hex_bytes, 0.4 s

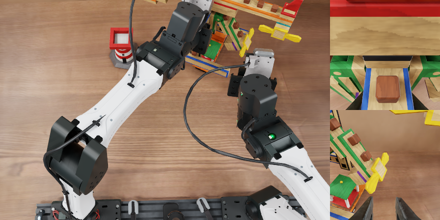R 222 628 330, 19 34 92, 98 -11 -16, 21. L 101 630 447, 44 51 74, 89 -10 -45, 31. Camera 885, 1 95 31, 100 -1 0

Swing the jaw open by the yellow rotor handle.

6618469EC9658BE366FFF7357EE8A280D82B814FFF
